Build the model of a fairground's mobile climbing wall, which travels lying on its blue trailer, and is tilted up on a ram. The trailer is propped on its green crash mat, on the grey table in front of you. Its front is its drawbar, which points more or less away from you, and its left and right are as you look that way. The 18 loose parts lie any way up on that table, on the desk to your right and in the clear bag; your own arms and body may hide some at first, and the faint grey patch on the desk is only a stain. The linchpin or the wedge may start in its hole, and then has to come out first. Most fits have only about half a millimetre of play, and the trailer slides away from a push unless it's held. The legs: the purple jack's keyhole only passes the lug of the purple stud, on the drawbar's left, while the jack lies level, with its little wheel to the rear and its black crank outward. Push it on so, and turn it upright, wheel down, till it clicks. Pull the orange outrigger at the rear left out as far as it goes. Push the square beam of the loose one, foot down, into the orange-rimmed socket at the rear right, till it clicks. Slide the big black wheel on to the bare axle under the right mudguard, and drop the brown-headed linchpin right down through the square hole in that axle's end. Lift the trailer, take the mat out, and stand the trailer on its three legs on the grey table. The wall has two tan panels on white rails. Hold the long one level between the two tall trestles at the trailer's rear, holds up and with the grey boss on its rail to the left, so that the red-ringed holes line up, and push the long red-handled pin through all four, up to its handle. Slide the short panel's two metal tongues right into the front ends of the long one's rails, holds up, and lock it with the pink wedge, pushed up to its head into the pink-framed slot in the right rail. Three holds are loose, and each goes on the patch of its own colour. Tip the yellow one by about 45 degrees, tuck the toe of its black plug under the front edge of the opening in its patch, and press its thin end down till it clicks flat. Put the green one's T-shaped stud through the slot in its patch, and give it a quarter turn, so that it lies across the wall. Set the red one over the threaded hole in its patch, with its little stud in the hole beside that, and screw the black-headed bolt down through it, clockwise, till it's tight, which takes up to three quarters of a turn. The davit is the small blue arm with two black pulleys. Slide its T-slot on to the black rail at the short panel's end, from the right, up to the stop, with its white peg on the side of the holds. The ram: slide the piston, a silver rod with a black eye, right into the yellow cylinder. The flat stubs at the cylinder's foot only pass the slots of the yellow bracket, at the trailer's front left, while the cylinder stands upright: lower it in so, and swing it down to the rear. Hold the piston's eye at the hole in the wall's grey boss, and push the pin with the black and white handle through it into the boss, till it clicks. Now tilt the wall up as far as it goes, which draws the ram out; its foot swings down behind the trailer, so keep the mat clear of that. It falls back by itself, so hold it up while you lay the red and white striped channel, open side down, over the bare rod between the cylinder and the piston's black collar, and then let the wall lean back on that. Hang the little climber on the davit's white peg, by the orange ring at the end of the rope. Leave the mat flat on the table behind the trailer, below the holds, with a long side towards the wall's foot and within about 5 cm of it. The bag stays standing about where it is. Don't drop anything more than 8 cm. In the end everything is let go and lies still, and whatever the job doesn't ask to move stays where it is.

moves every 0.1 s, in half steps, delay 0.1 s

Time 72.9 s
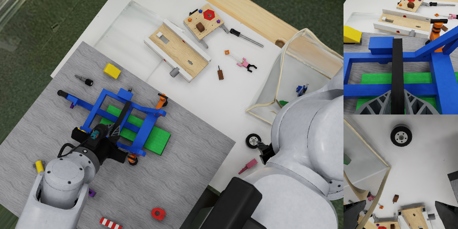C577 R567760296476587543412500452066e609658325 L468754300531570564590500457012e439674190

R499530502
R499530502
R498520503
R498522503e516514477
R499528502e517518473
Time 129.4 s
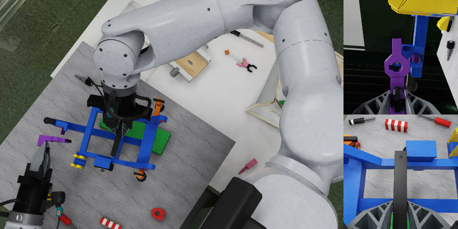C577 R473734291489587451403500523012e554667343 L427739288517501599506600498014e438672185

L500522503503510510490
L502512501
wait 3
L504500505
L505498511
L505496514
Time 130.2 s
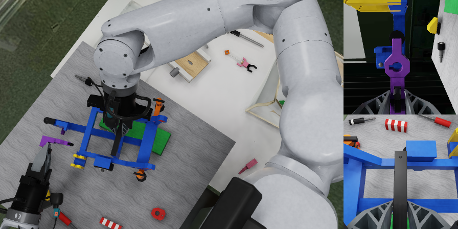C577 R473734291489587451403500523012e554667343 L428743289523501597500600499014e440677191

L503494510
L503496510
L501498513
L502498511
L501498506
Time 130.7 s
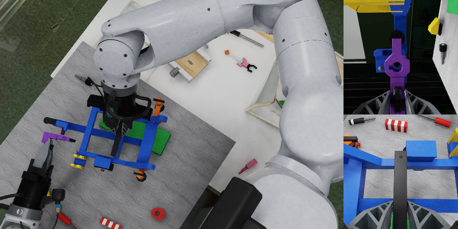C577 R473734291489587451403500523012e554667343 L428742291523500597500600500014e440677192

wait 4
L499498504
L499498509
L502498511
L500498510
L500498510
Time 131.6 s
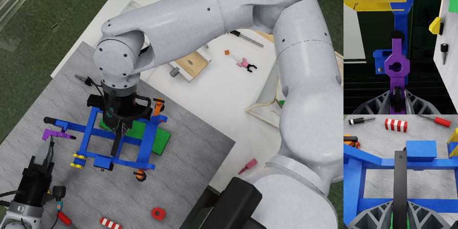C577 R473734291489587451403500523012e554667343 L429742293523500597500600500014e440677193

L500500510
L500500507
hold
hold
hold
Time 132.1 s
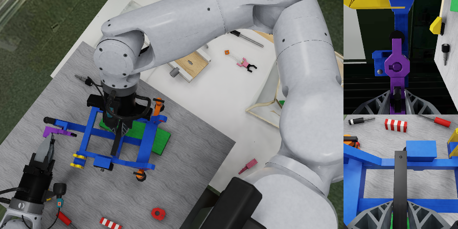C577 R473734291489587451403500523012e554667343 L429742294523500597500600500014e440677194

L499500504
L500500510
L500500507
L500500507
L500500510
L500500507
hold
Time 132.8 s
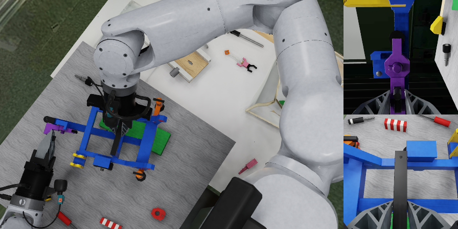C577 R473734291488587451403500524012e554667343 L429742296523500597500600500014e440677195

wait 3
L499494502505500516490
L500492500508500530490
L501490498509500536490
L501488498509500536490
L502488497508500533490
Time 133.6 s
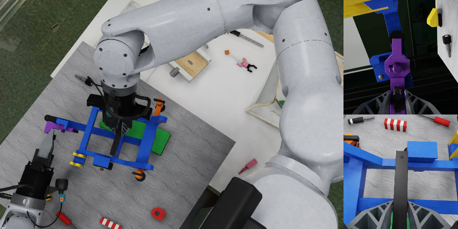C577 R473734291488587451403500524012e554667343 L430741297523500597475597506014e439676195

L501488496510500534490
L502490497510500534490
L502490497510500534490
L502490497509500536490
L504490498507500535490
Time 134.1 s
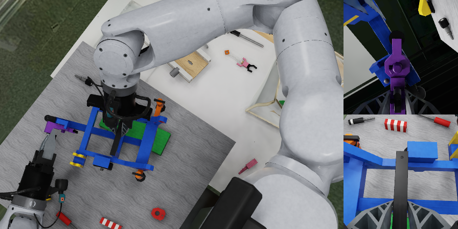C577 R473734291488587451403500523012e554667343 L431738296524499597446583514014e439675194

L505490496507500535490
L505490496510500534490e499498487
L505492496510500534490e499500487
L505492496510498534490
L505492496508500533490
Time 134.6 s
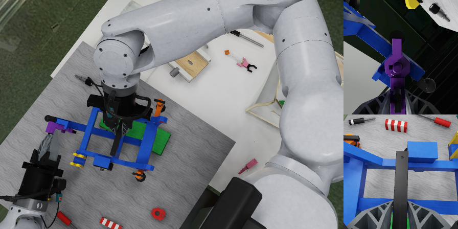C577 R473734291489587451403500523012e554667343 L433737296524499597422559520014e438673193

L505492496508500533490
L507494497509500536490
L507494497509500536490
L507494497510500534490
L507496497510500534490
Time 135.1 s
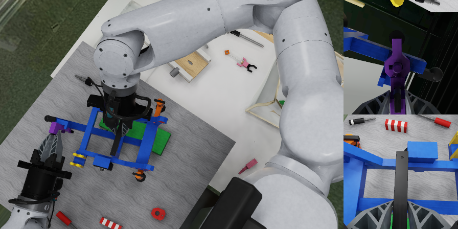C577 R473734291489586451403500523012e554667343 L435735295524498597409533524014e438672193

L507496497507500535490e499498492
L510498497507500535490e499500487
L506496495511498533490
L508496496511500533490
L506498499505500521490
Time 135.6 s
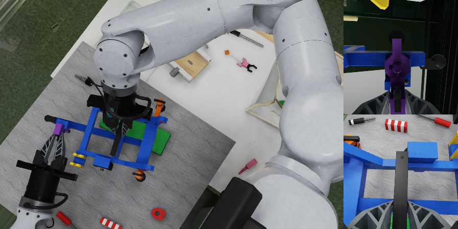C577 R473734291489587451403500523012e554667343 L437735295525498597403500525014e437671193

hold
hold
hold
hold
L501500498501500498514
L501500498500500500512
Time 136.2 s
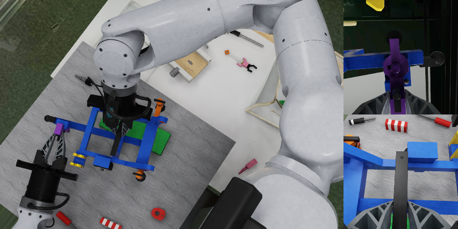C577 R473734291489587451403500523012e554667343 L437735295524498597403494524015e438672191

L501500498500502500509
L500504497
L500506497
L502506497
L502506497
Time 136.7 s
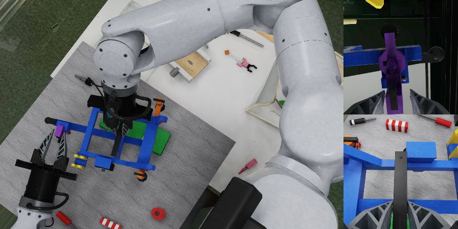C577 R473734290489586451403501523012e554668343 L437734295525497597403494525024e438672191

L502506497
L502504497
L502504497
L502506497
L501506498
L501506498
L501506498
L501506498
L502506497
L502504497
L502504497
L502504497
L500504490
L497504480
L492504467
L490502459e509510450
L491502464e512514449
L490502473
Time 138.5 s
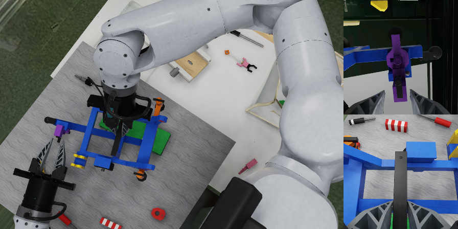C577 R473734291489587451403500523012e554667343 L436734288526498597403494525024e439673185

L495502486
L499502494
hold
hold
R496500522
R496500544
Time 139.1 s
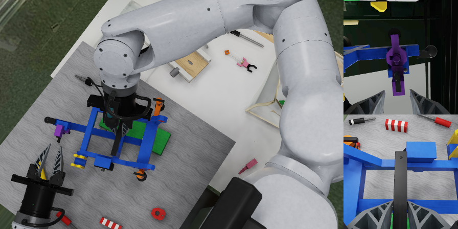C577 R473734291489586451403500523012e554667343 L435735286525498597403494525024e440674181

R492500576502504501490
R492500596 Le511514478
R491500615501508498490 L509506504491492496500e511508464
R491500622501508498490 L514510505484482491500
R489500625500508500490 L535510510478478486508
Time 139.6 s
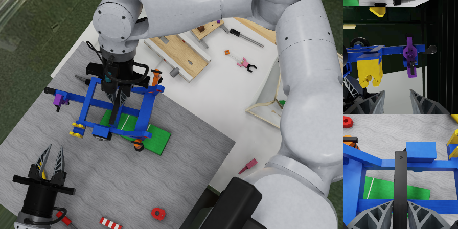C577 R471734312488587452403500525012e554665344 L436736287521502598402497521024e441675178

R486498621500506500490e473478503 L542516513470472483508
R486498608500506500490e464476501 L554516517465468480511
R487498604 L559518518464466479508
R491498577 L563516519464466479511e502504497
R493500554500504500490 L565518520462466477507e501518516
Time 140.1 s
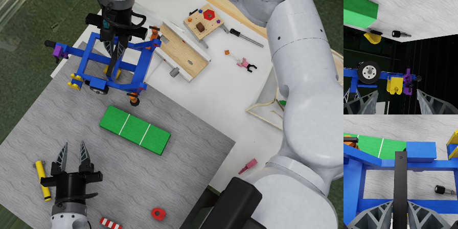C577 R468734343486587453404500529012e547662344 L447744290490536593402515484042e441671174

R495500524 L565518522463466476510
R498500506e490484500 L570516526465468477507
Re493480503 L570516526464468479510
R502498504 L570516529464468479507
L569518530464468479511
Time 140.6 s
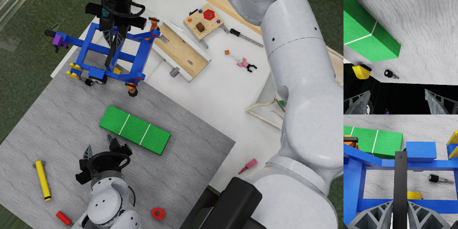C577 R468734345485587453405500530012e544660343 L459750293473567569417520448055e441677186

L567518531464468479508
L564518531464466479510
L561518532464466479507
Re494484501 L558518529467468481509
Re492482501 L551518525470470483506
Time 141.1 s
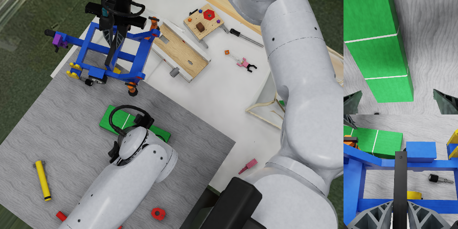C577 R468734345485586452405500530012e544659343 L473756297472591531443510419071e448686214

R499498504 L539514521477478488506
L530510517483482490500e520474564
L516504509492490494500e503470540
L495494511
hold
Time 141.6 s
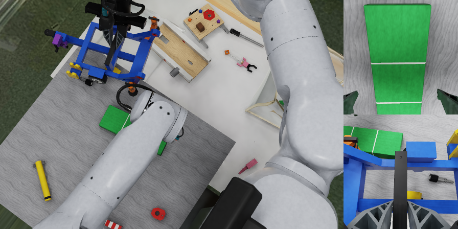C577 R468734346485587453405500530012e544657344 L481759300477597511457500410078e455686229

hold
hold
L500508503
L499518502
L496532499e497486510
L496540499e498482513
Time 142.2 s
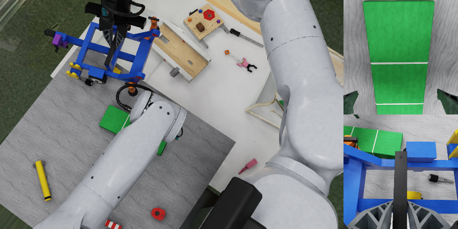C577 R468734346485587452405500530012e544657344 L480762301477597512457501410078e456686229

L486538502
L492536501
L496528499
L498520499e501488513
L500512500e497480515
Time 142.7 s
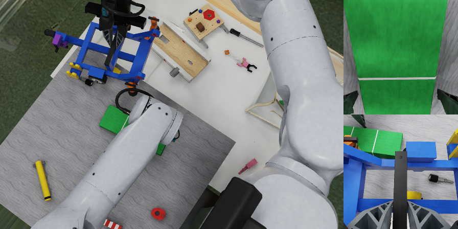C577 R468734346485587452405500530012e544657344 L479770301477597511457500410078e456685231

L493504503
L496502502
hold
L502500501498500499460
L502500501498500499460
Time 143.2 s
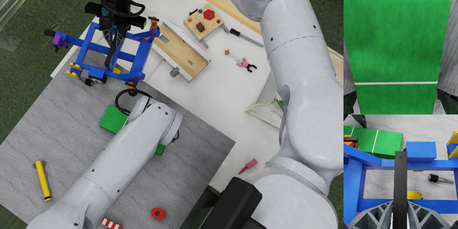C577 R468734346485587452405500530012e544657344 L478771301477597511457500410071e456683232

L502498501500502500460
L502498501500502500460
L500498500500500500460
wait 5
L500488500
L500476500
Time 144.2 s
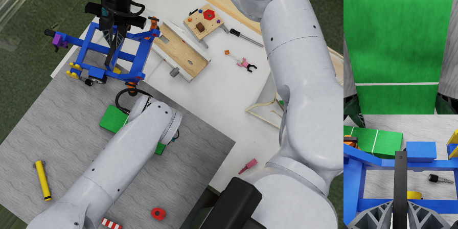C577 R467734346485587452405500530012e543657344 L478770301477597511457500410064e455681232

L509474494500518500490
L518478486500534500490e475464497
L528488476500552500490e470458491
L532492469502564501490
L537498463502568501490
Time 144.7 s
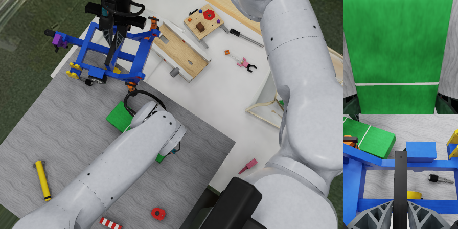C577 R467734346485587452405500530012e543657344 L483766298481597517433500426064e451676231

L539500464499568502490
L539498464499568502490
L539498464500568500490
L538500461499568502490
L535500461499568502490
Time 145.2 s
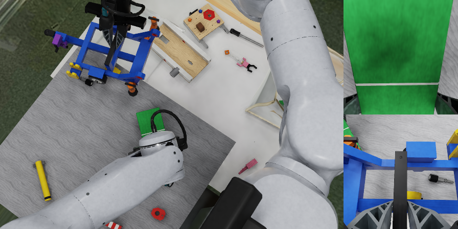C577 R467734346485587452405500530012e543657344 L494765290495596526402500480064e445668228

L533498465497562500490
L528498468499556502490e492480494
L522500476500542500490e495490494
L518502478498530499490
L508500489499516502490
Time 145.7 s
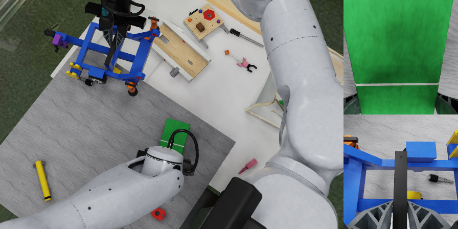C577 R467734346485587452405500530012e543657344 L502765283508596525404500529064e443662227

L502500494
hold
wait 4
L503510500
L503518500
L500520500
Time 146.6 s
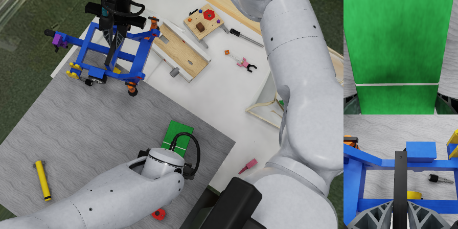C577 R467734346485587452405500530012e543657344 L503766282508597525406499533064e444661228

L500512500
L500510500
L502512501
L502514501
L502514501
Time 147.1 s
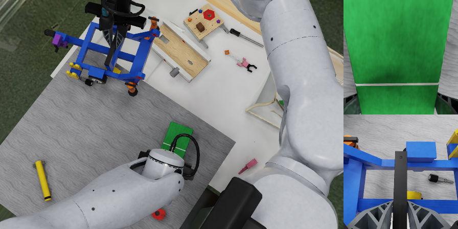C577 R467734346485587452405500530012e543657344 L503769282508597525406499533064e444663228

L500512500
L500508500
L500504500
hold
hold
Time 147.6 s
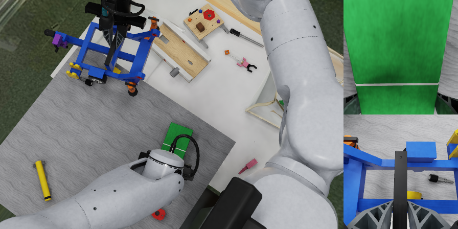C577 R467734346485587452405500530012e543657344 L503771282508597524406499533064e445664228

hold
L502502501500498500514
L500502500500498500512
L499500502500500500510
hold
hold
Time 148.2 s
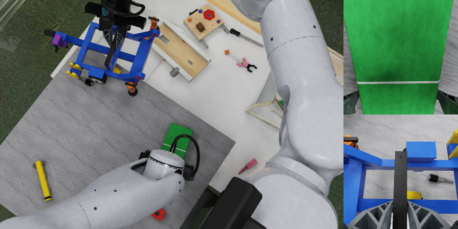C577 R467734346485587452405500530012e543657344 L503771282508597524406500533074e445664228

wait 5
L500486497
L497474493
L497454493
L496442495
L502446511497502500500
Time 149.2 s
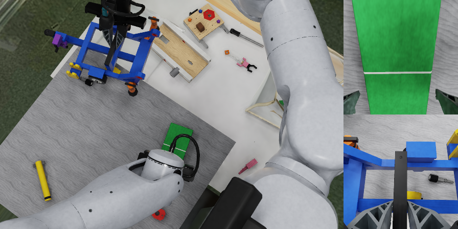C577 R467734346485587452405500530012e543657344 L503764281508597524406500533074e443661227

L505456524
L505474524
L501492508
hold
hold
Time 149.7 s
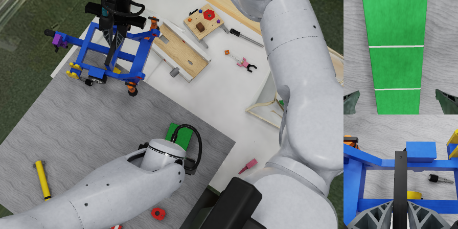C577 R467734346485587452405500530012e544657344 L503757284508597523406500534074e443656228

hold
R496508475
R492516450
R491528414
R487538395
R485544373497498498490
R482546364
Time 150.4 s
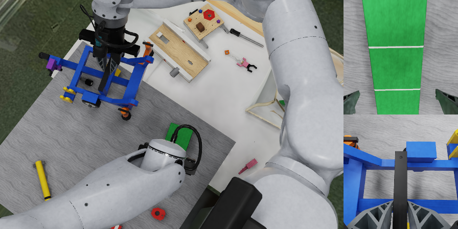C577 R463740328484587453405499531012e545659344 L503757284508597523406500534074e443656228

R483544367
R486540376
R492530405497498500490e474510491
R494524426e477506491
R497512466
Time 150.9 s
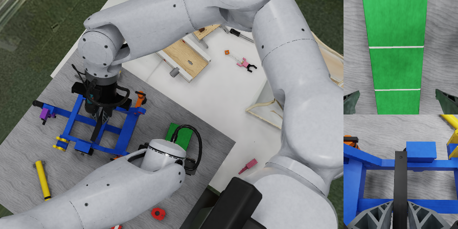C577 R459749300484586452405500531012e540663342 L503757284508597523406500534074e443656228

R499502484
R504502495
R502502497
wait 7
R500504500
R500508500
R500512500502502501490
R499510502
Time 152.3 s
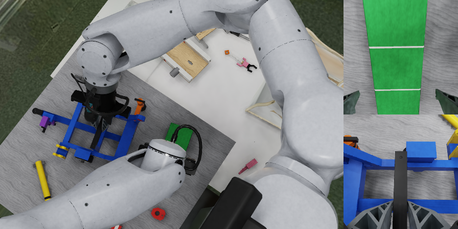C577 R458751297483586452405499531012e538664341 L503757284508597523406500534074e443656228

R502508501
R500508503
R499506502
R500506500500502500490
R499506502
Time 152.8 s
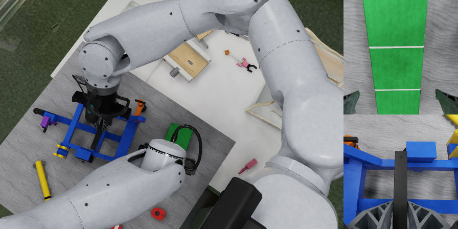C577 R458753297483586452405499532012e538665341 L503757284508597523406500534074e443656228

R500506503
R500506503
R500506500
R500506500
R499504502
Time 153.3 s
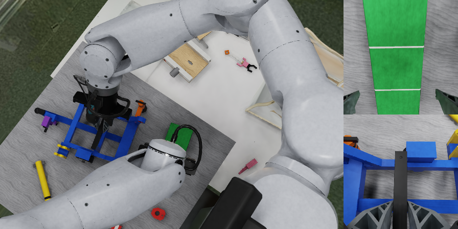C577 R458754297483586452405500533012e538665340 L503757284508597523406500534074e443656228

R499506502
R499506502
R500506500
R499506502
R499506502
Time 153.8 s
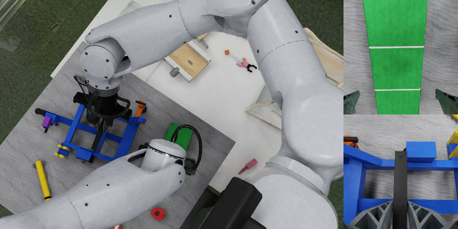C577 R458755297483586452405500533012e538666340 L503757284508597523406500534074e443656228

hold
hold
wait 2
R500500500502502501514
R500500500502502501512
R503500502500500500509
